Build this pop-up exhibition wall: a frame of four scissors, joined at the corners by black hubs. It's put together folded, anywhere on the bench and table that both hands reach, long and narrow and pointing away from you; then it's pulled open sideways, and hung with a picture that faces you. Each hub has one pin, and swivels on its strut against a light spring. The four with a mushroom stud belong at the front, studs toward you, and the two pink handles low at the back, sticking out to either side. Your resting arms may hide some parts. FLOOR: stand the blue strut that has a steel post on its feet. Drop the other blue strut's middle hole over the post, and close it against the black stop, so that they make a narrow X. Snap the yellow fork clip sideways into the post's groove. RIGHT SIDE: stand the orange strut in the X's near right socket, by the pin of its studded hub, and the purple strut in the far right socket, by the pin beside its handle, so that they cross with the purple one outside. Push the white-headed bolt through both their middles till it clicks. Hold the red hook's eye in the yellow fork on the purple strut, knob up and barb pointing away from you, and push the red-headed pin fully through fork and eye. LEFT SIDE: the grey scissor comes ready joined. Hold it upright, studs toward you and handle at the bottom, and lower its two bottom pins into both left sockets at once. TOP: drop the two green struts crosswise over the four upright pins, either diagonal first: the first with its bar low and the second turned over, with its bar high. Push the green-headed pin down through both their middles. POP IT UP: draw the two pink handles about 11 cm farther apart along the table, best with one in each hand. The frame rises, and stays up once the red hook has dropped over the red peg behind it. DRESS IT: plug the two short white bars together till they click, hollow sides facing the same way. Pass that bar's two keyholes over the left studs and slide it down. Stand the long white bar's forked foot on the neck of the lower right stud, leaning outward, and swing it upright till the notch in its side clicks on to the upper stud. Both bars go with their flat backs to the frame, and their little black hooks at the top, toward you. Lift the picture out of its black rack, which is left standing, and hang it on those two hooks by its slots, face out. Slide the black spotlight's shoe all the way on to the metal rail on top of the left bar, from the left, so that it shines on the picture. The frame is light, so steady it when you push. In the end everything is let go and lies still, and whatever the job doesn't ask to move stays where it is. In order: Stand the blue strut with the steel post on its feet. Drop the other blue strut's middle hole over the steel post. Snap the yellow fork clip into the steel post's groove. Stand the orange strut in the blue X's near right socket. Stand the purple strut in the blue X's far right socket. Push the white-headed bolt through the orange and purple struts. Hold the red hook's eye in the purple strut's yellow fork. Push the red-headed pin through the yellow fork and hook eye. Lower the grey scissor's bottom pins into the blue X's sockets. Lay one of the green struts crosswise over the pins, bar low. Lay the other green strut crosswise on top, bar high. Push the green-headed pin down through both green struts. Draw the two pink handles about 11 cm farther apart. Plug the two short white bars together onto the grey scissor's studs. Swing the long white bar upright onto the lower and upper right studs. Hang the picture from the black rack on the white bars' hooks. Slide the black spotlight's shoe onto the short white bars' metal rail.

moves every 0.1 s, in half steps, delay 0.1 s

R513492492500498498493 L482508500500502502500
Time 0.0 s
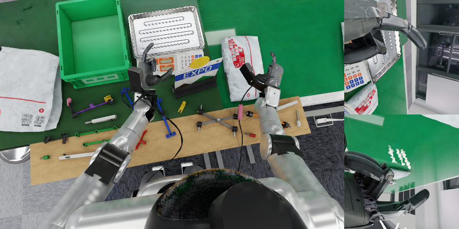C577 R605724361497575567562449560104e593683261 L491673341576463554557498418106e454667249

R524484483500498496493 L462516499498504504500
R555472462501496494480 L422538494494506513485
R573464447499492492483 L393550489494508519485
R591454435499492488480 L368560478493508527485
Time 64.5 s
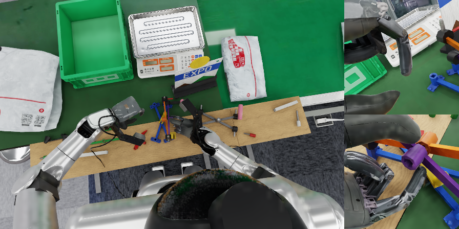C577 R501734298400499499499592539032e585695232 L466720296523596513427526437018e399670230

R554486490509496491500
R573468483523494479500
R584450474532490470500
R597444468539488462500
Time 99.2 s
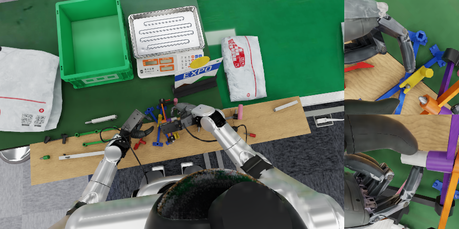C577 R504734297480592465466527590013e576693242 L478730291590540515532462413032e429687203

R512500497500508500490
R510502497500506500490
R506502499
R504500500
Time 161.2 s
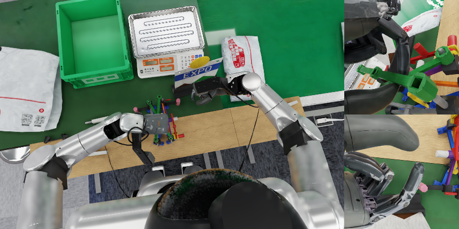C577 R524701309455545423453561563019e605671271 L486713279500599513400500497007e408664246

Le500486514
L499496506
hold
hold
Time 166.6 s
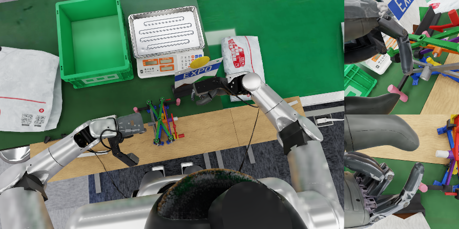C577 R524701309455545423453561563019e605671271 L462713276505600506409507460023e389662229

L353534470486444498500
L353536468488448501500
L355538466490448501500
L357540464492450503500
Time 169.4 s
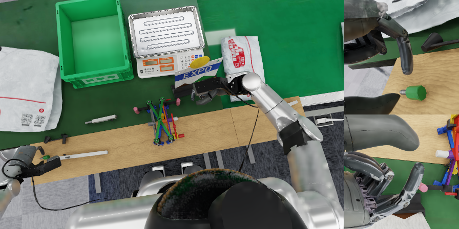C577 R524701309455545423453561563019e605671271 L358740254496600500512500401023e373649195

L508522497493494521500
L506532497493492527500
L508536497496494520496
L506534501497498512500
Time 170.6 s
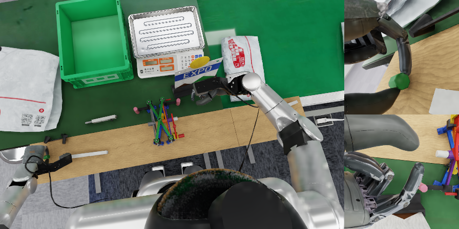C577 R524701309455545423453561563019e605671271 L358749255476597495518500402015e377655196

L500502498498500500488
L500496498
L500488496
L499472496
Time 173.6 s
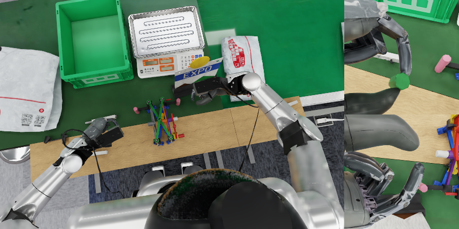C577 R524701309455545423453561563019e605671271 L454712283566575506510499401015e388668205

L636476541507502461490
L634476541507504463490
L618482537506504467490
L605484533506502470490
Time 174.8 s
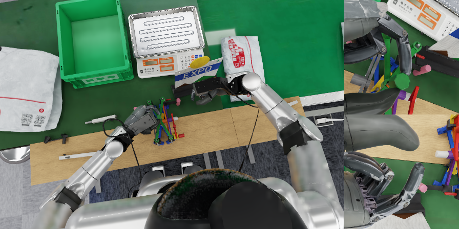C577 R524701309455545423453561563019e605671271 L489707294588546508508502400015e413682216

hold
L500500502
L500504502500502500490
L500508500
L502510500
L502512500
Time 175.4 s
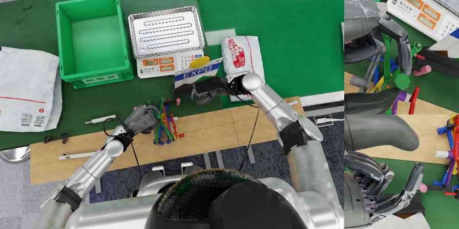C577 R524701309455545423453561563019e605671271 L489709294588547508508502400015e414682216

L500512500
L500514500
L500514500
L500512500
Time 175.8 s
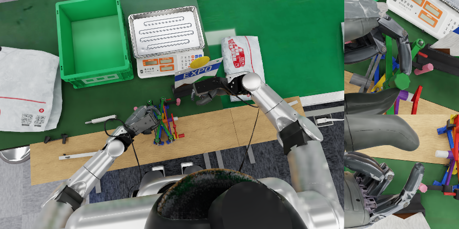C577 R524701309455545423453561563019e605671271 L489711294588546507507502400015e415683217

L500508500
L498512500
L498514502
L500512500
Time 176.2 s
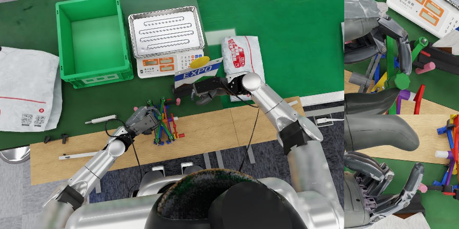C577 R524701309455545423453561563019e605671271 L489713294588547507507502400015e415683217

L500510500
L500508500
L498508500
L496508500
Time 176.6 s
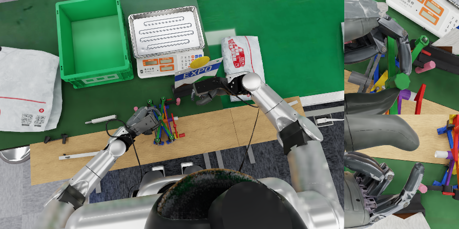C577 R524701309455545423453561563019e605671271 L490714294589546508507503400015e416683217

L496508500
L496508500
L496508500
L500500500500500500490
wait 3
R497514506506508501500 L500502500500500500523
R493528511512514501500 L500500500500500500523
R486558516519528506507 L486494498500500500516
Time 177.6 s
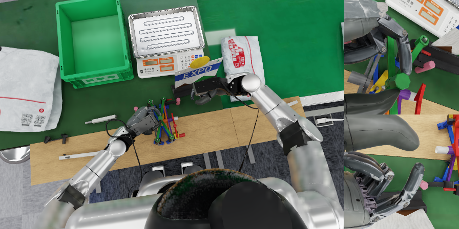C577 R524703311451549428456558569019e605674268 L490714294589546508507503400029e415683217

R481578524527540509507 L474486497
R475596519531544512508 L458482497
R471600523533546512506 L452482494
R472594517527542511500 L457500505499502506500
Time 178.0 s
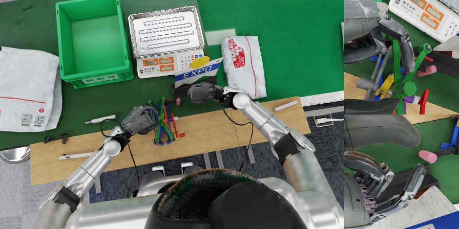C577 R520720319428559463480534592026e600682259 L483710294589545508507504400031e411681216

R472584513525536509500 L464518512499506512500
R479560507517524506500 L450534530499512522500
R482538500507514505500 L432548542500516530500
R490516501504508502500 L417556554502516536496
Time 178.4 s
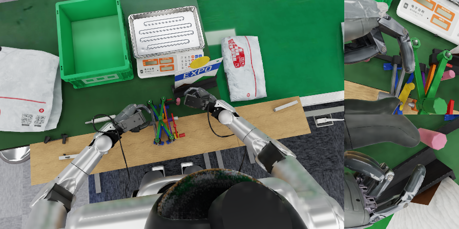C577 R517732322420559485496521598026e591688254 L475716297583555501500502400031e407679220

R494504497 L414558558501518538500
L423548555500516534500
L438536549501514528500
L462522532500510516500
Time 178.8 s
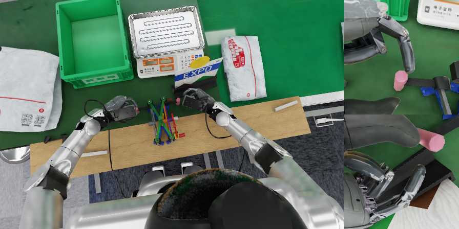C577 R516733321420558487498520598026e589689253 L458729307564576491485500401030e406672233

L479512522501506508500
L493506509
L500500504
hold
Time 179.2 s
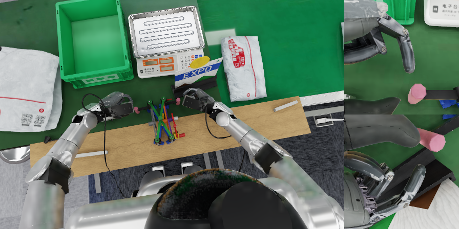C577 R516733321420558487499520598026e589689253 L455731310561579489483500401030e408670238

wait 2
R494504499 L506504499
R488508499 L510508499
R480510498500498502500 L516514498
R476510497 L519516496500500502500
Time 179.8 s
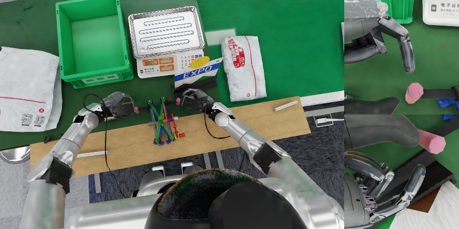C577 R515735321420558487499520598026e587689253 L456732310561579489483500402030e409671239

R476510497 L519516496
R484504498 L511510495
R488502499 L509510495
R488504499 L508512497
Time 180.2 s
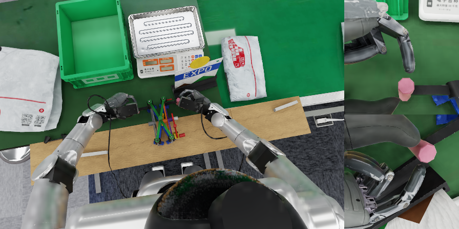C577 R511736321419558487498520598026e583688254 L459734310560579489483500402030e412671239

R484506496 L511512495
R484506498 L511510495
R488504499 L507510495
R490502499 L505510495
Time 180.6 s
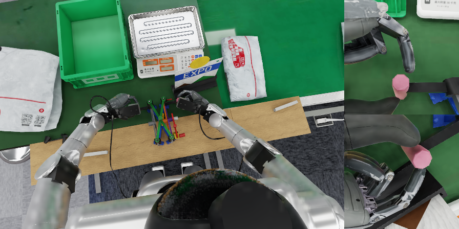C577 R509738321419558487498520598026e580688255 L460736309560579489483500402030e413672240

R492502499 L504508497
R494500499502498500472 L504506497498500500471
R496498500502498500472 L502504498498500500471
R496500500500498500484 L500502498500500500487
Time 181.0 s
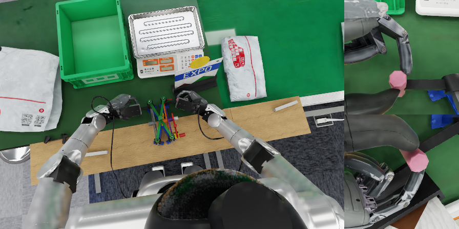C577 R509738320419558487498520598018e579688255 L461737309560579489483499402015e414672240

R496500500500498500484 L500502498500500500487
R498500500500500500484 L500502498500500500487
R498500498
hold
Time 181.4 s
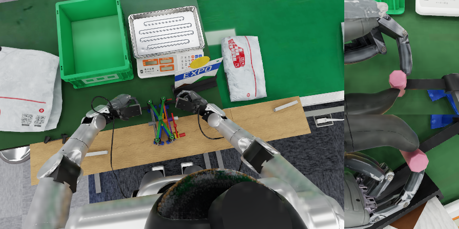C577 R508738321419558487498519598018e579688255 L461737309560579489483500402015e414672240

hold
hold
R504500499 L497500496
R510500499 L493500493
R522500499 L485500490
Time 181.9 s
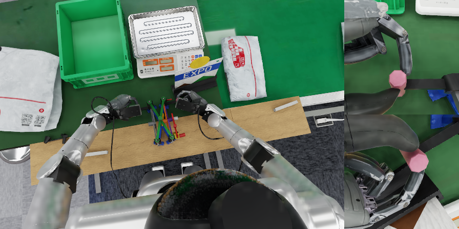C577 R509738320419558486497520598018e580688255 L461737308560579489482500402015e413672239

R534500500 L479500487
R540502501 L476502485
R542504503500500498490 L473502487
R544504505 L471502486500496502490
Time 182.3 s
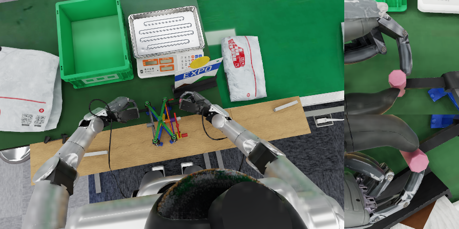C577 R513738319419557485496519598018e584689254 L459737305561579488481500402015e411673237

R542502505 L473500487
R542502503 L473502487
R544502505 L473502489
R544502505 L473500489500496502490
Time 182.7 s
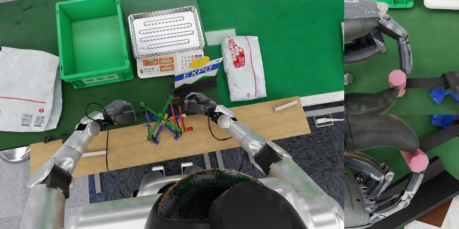C577 R519738318420557484495520598018e589689252 L456737302561579489482500402015e407673233

R539502507 L475500491
R531502508 L479502493
R527500507 L480500498
R527500507 L480500498
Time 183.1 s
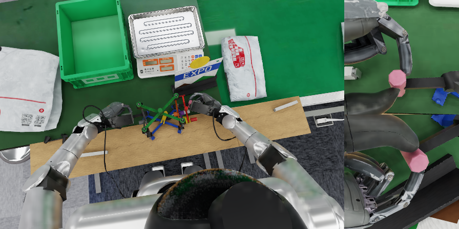C577 R523738317420557484495519598018e593689251 L454737300561579489482500402015e404673231

R527502509 L480502498
R527502509 L480502498
R527500509 L480500498
R527500509 L480500498500496500490
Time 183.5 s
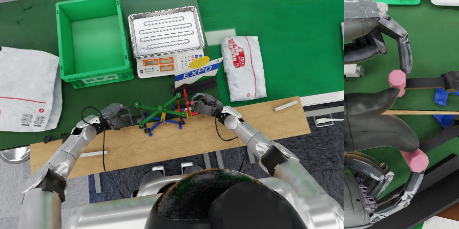C577 R526738317420557484494520598018e595689251 L453737298561579489482500402015e403673230

R525502513 L482500502
R521502513 L483502504
R521502513 L483500504
R520502515 L483502506
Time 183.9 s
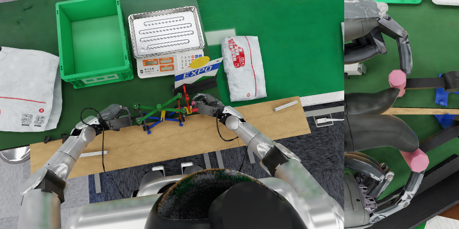C577 R526738316419557483494520598018e596689250 L452737297562578489482500402015e403673229

R520502515 L483502506
R520502515 L483500506
R520502515 L483500506
R520502515 L483502506
R520502515 L483502506
R520502515 L483502506
R518502514 L485502506
R516502514 L487502506
R510502513 L493502509
R507502511 L497500510
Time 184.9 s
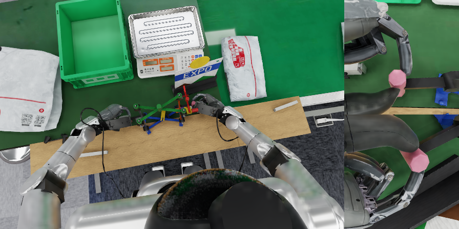C577 R526738316419557484494520598018e596689250 L452737297562578489483500402015e403673229

R501500508 L501500508
R497500506 L503500508
R498500504 L503500506
R498500504 L503500506
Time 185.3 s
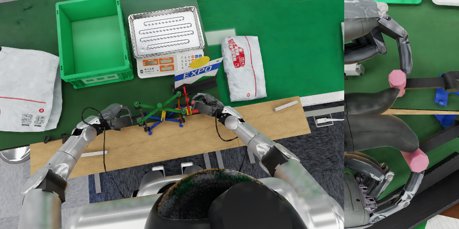C577 R526738317420558485496520598017e595689250 L453737298561578490484500401015e403673229

L501500506
L501500504
hold
hold
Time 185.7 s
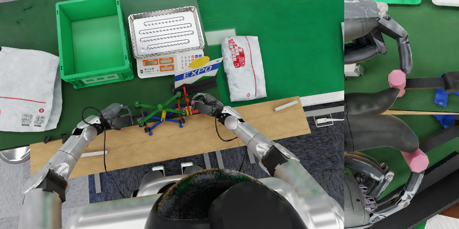C577 R526738317420558486496519598017e595689250 L453737299561578490484500401015e404673229

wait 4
R500500502500500500522 L502498502500498502524
R500500502500500500522 L502498502500498502524
R500500502500500500516 L500500502500500500517
R502500502500500500505
L500496504
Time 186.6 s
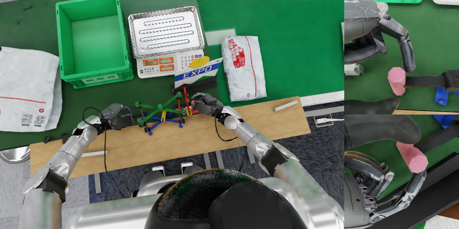C577 R526738317420558485496520598032e595689250 L453738299560579490485499401031e404674229

L502496502
hold
R508494503 L494494503
R514490504 L488488503
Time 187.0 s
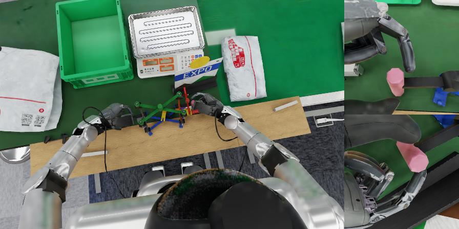C577 R526738317420557485496519598032e596689250 L453737299560579490484499401031e403673229

R528484505 L479474504
R536480504 L473466505
R538480505 L473468505
R534484504 L475472505
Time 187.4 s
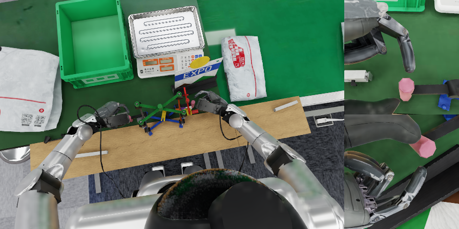C577 R531733319419557485496519598032e601688250 L449731300561579490484499401031e399671228

R530488502507500493500 L474488501501496508500
R529492497512498485500 L470502498502492514500
R541492493522496472500 L451514492505484527500
R556490491529496461500 L431522487505476539500
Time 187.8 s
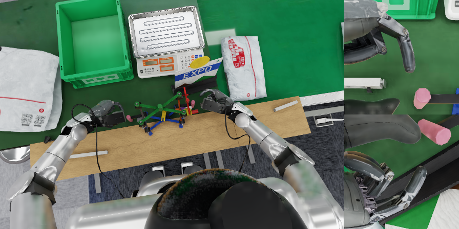C577 R537730319426567490496510599032e609685248 L442730300552586496491500400031e395669225

R570490490532496454500 L417526484506472547495
R576492487534494450500 L414528481506472549495
R582496486533496446500 L416528482506472549500
R584498486529498445500 L418528482506472549500
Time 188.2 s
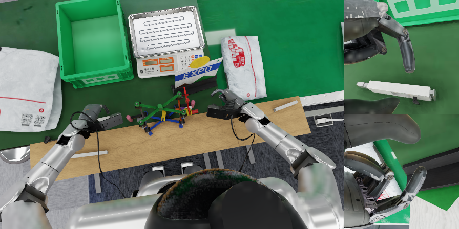C577 R550728318451587506493489599032e620680246 L426735299522597507509505401030e390668219

R591502485527498445496 L430526483505476541500
R597506484523498442500 L441522485504480535500
R609512481517500442500 L459518489503486527500
R617514484513500443500e545458475 L477514491502490516500
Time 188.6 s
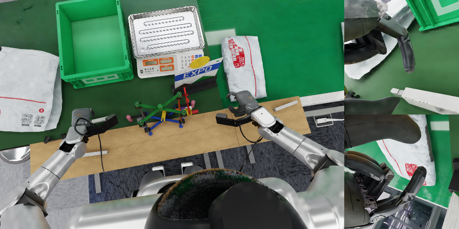C577 R568728316490596524484474595032e632672243 L411739297490599513523515404030e390669215

R625520485507498446500e541460477 L493508493499496506500
R628522488502498452500 L503506494e514514486
R632522492495498457500 L503504494e514516482
R634524492491496463500 L509508491
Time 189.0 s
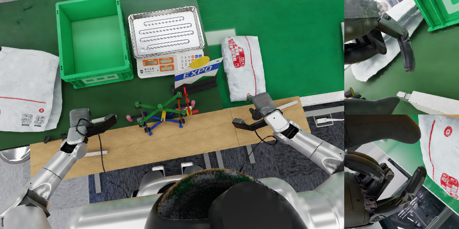C577 R596733313528592528473480594032e640662240 L408739297485598513526517405030e392671214

R629522498488496468500 L507506493
R625522499487496472500 L504502499
R604518503488494480500 Le512512487
R588516503488496486500 Le516514486
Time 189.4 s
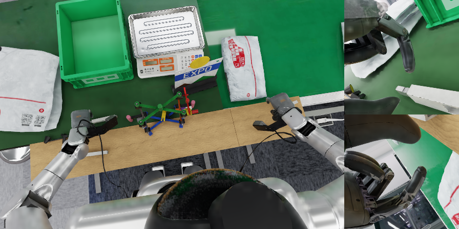C577 R621738313544587522466494594032e644657240 L408739297485598513525517405030e393672213

R558510503491498491500 L507508491
R536506502495498495500 L500502496
R516502500
R504502499 Le509508491
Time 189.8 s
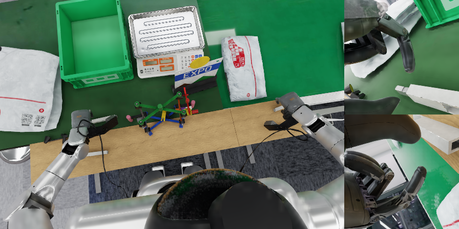C577 R629739314547586518465500593032e644656241 L409740296486598512525516405030e394673212

Le509508493
L504504497
L500500500
hold
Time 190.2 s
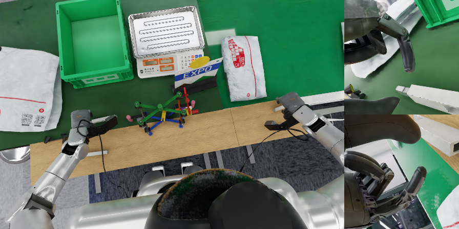C577 R629739314547587518464500593032e644656241 L409740296485598512525516405030e395674211

hold
hold
hold
hold
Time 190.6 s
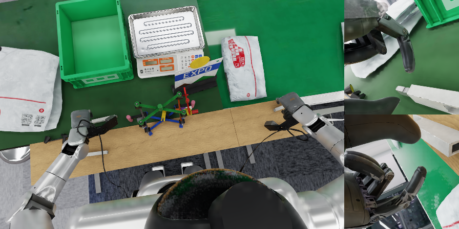C577 R629739313547587518464500593032e644656241 L409740296485598512525516405030e395674211

R506506501 L498510502
R510512501 L498520502
R514526504500502500495 L495532505502498500492
R517534506500502500495 L495538509502498498492
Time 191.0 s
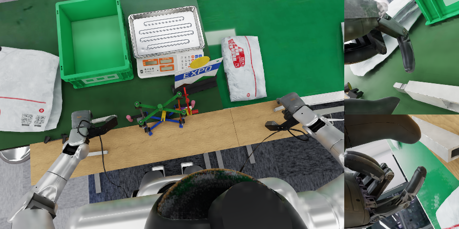C577 R631741314547586518464500593030e643657241 L409743296485598512526516405027e396675211

R517536506500500500493 L497532508502500498495e529516508
R515532508500500500495 L497522508e526514505
R509522505 L502516500
R505514505 L502508498
